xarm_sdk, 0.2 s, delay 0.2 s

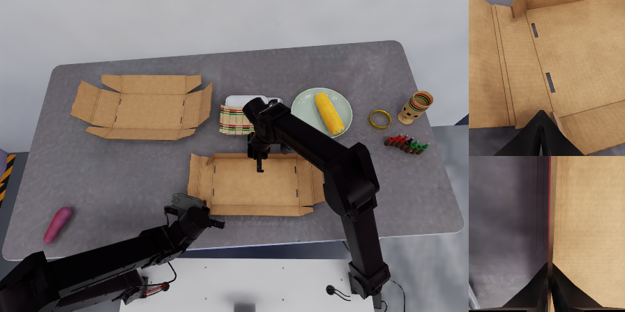R 379 -29 35, 2 27 -96, -100 4 0, 2. L 220 119 42, 68 -22 -70, -30 -95 1, 0. Camera 0 -14 878, 41 4 -91, -2 -100 -5
right.set_servo_cartesian([379.1, -28.8, 35.0, -179.7, 15.6, -92.4])
right.set_gripper_position(23)
left.set_servo_cartesian([220.4, 119.2, 42.4, 179.4, -45.6, -17.1])
left.set_gripper_position(0)

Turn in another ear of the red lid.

right.set_gripper_position(0)
left.set_servo_cartesian([190.7, 128.6, 28.5, 179.2, -45.6, -17.0])
